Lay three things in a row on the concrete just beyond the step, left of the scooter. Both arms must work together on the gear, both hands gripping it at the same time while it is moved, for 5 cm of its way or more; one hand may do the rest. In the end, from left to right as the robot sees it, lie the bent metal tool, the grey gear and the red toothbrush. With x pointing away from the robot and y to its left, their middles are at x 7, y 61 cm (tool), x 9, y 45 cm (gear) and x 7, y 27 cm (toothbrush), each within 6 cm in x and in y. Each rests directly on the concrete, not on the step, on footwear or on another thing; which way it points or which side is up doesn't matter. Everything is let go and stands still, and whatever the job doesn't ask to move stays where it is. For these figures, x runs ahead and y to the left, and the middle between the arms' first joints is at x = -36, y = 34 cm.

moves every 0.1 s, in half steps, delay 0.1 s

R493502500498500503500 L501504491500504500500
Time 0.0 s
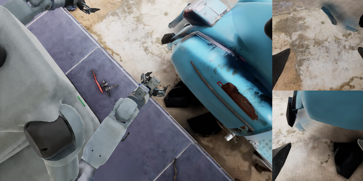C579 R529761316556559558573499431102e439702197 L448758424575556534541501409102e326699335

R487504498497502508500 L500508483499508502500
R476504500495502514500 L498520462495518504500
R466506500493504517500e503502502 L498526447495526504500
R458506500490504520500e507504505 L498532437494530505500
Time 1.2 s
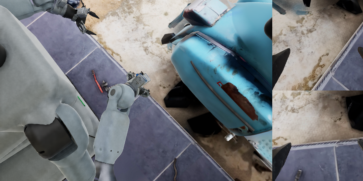C579 R504768313527588538563513424102e465700196 L449773389575564482483492402102e322692354

R453508501488502523500 L500534431494534505500
R453508501488504523500e539506525 L500534431494534505500
R454512499488504521500 L500532431494534505500
R456514496488504521500 L502532432495534504500
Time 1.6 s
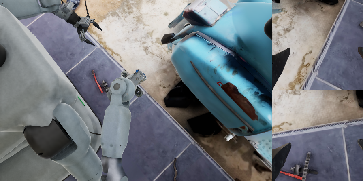C579 R494770313513595529559516421102e473701201 L449779374566565462460487409102e327693361

R452514498488504523500e533506526 L500532434495534504500
R455512497488504523500e547498524 L499532433494534505500
R459512495487504522500 L502532432494532505500
R456514496487504522500 L503532431494532505500
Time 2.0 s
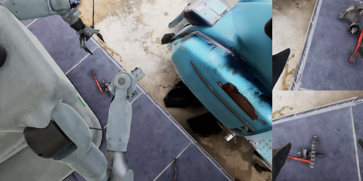C579 R484772312496598520553519417102e479702206 L449785360552565445441482422102e335697366

R454514499488504523500e539498525 L501532430494534505500
R456514496488506523500e551488522 L504530436495532504500
R470514494488504516500 L504526446495528504500
R475512494491502513500 L501520457496522502500
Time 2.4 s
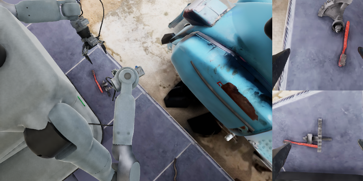C579 R475775311481597513547520414102e485701210 L449791346537564432425477438102e344701369

R476508500493502513500e537488514 L502516467498516503500
R481506499495502511500e547478509 L498514472498514503500e525502520
R491506496495500507500 L500510476497512500500e523498523
R490506497495502507500 L497510483499510502500
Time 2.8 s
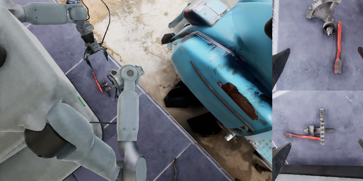C579 R470776311474596510545521413102e491700213 L449794340529563428420475446102e350703371

R490506497497502505500e534482507 L499510484499508502500
R491504499e544474507 L501506488499506502500
R496504495496500502500 L499506487499506502500
R492502497497500505500 L499506487500508500500e516496519
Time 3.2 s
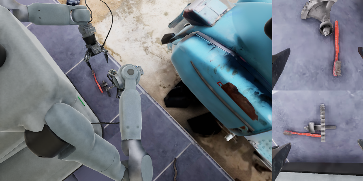C579 R468776311471595508543521412102e496697214 L449795338525563426418474450102e353703373

R491504499497502505500e532482510 L500508483500508500500e517494522
R494504498e539474511 L499506492
R505504496 L498502496
hold
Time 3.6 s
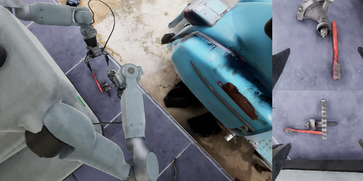C579 R467777311469595507542521412102e500694215 L449796336522563425416474453102e355703375

hold
hold
hold
R498506499500500500474 L502504494499500502480
R496512499500500500474 L504508488499500502480
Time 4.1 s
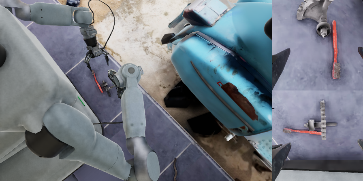C579 R467777311469595507542521412097e501694215 L449796336522563425416473453097e355703375

R491524496499502502460e514492505 L507514473498502503465
R485534497499502502468e514492508 L508520464498502503475
R487542493498500499469 L511524457498502503477e522510496
R486546495498502499482 L510528455498502503488e523510495
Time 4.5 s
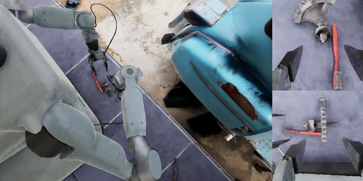C579 R465784311469595508541521411048e501694217 L451800328520562424416471454059e359706373

R478550499499502502491 L508530454498502503494
R477554498 L508534451
R478552499 L506534457
R481546499 L505530462
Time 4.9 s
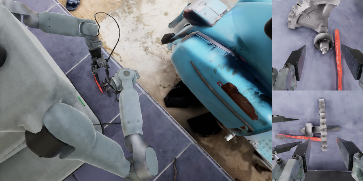C579 R462792311469595508540521411043e499696218 L453805321519562424416470455056e363708370

R487532501e499506512 L501522474
R491520499e506500509 L498514482
R497508500500500500460 L497508490502500501460
R497502500500500500460 L496504495500500500460
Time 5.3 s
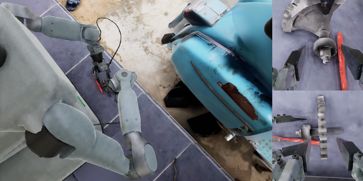C579 R460797311468595507540520411032e499697220 L454809317519562424416470454046e364710368

R499500502500500500468 L498500496500502500460
R499500502500500500487 L498500499500500500466
R499500502500500500490 L498500499500500500466
R499498502500500500490 L498500499500500500466
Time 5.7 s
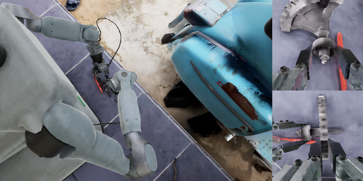C579 R460797311468595507540520411011e499697220 L454808317519562424416470455035e364710368

R499500502500500500490
L498502499
R499494502e510492503 L498496499
R499488502e513490502 L498490499
R502474504 L502476501
R507462507 L505464506
R515458520 L514460518
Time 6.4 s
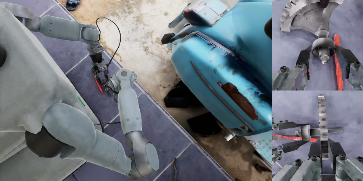C579 R460793311468595507540520410011e501696221 L453805317519562424416470455035e363709369

R521460530 L522462528
R530464544 L530464541
R536466553 L536466550
R538468554 L537470551
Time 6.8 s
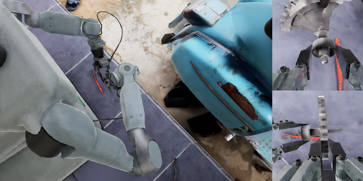C579 R464787318468594507540520410011e503696224 L458798324519562424416470455035e364707373

R534474546 L533474543
R526480536 L524480535e521488530
R521482530e527484527 L520484527e519486528
R519484526e530480524 L517486522
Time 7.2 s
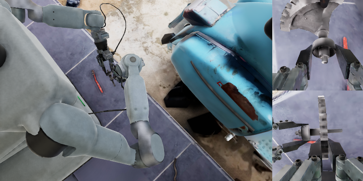C579 R469783325468595507540520410011e506695230 L462794331519562424416470455035e368706377

R517488522 L514488518
R512490518 L511492515
R511490515 L510492514
R509492511e519484511 L509492509e510488520
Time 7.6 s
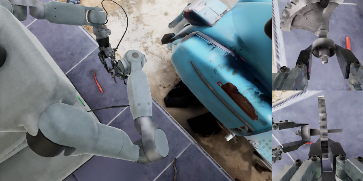C579 R471781327468595507540520410011e510693234 L465793334519562424416470455035e370704379

R509492511e521482512 L509492509e511486523
R511492513 L509492511
R511492513 L509494511
R506494509 L505496506
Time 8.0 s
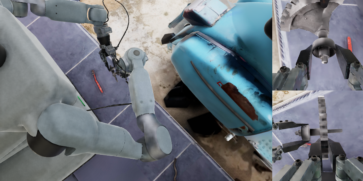C579 R472780329468595507540520411011e512691235 L466792336519562424416470454035e371703382

R504496505 L503498502
R503496502
R503496502
R502496501
R502498501
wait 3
L498498499500500500520
L498498499500500500520
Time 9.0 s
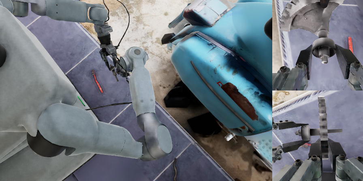C579 R473780330468595507540520411011e512691236 L466791336519562424416470455036e371703382

L498494506500500500518
L495488514500500500507
R498502506500504500490e508492506 L494476530499498502500e492478529
R501504513500508500490e507494507 L494466540e490470535
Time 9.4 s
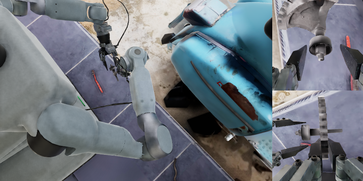C579 R473780331468595508539521410011e512691236 L465789338519561423416469455054e370701384

R507508525500518500490 L487464545498492503500
R510512534500526503490 L482462536493488507500
R510514544502532504490 L474468526486480512500
R514518549500538503490 L471472516482474514500
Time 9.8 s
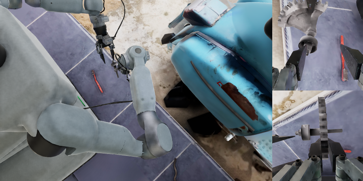C579 R475781337469594514523522405011e511692238 L462781346523558422422462450054e364696388

R513518554500540503490 L466478510480470515500e447478506
R510518554502540504490 L467478508480470515500e445474505
R512518553502540504490e461536514 L464482506481472516500
R513520551501538506490e457540516 L466480503480470518500
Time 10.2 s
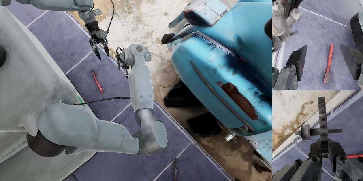C579 R478784349473593524496524403011e507697241 L455777347534549419439446442054e354692389

R512518553501540506490 L465480507480470518500
R514518552500540503490 L465480507480470515500
R514518552500540503490 L467480506480470515500
R512520553502540504490 L465480504480470518500
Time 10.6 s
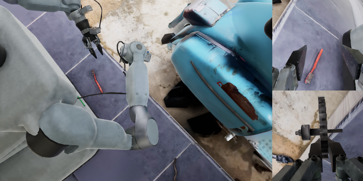C579 R481787360479592532468524408011e499703245 L449772349546541421459431440054e344688386

R512520553502538504490 L468480504481474516500
R513520551499538504490 L470482504485478514500
R512526545500534503490e454528534 L480490503490484510500
R509534539500528503490e455524529 L486492502494490505500
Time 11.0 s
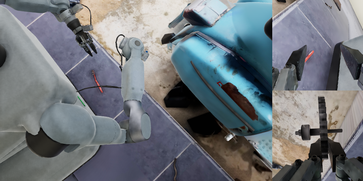C579 R485790371486591538445525420011e493708251 L444769350555537425476421443054e336684384

R502552521498520503490 L494496501496496502500
R502562511499512502490
R500572500499506502490
R497578493
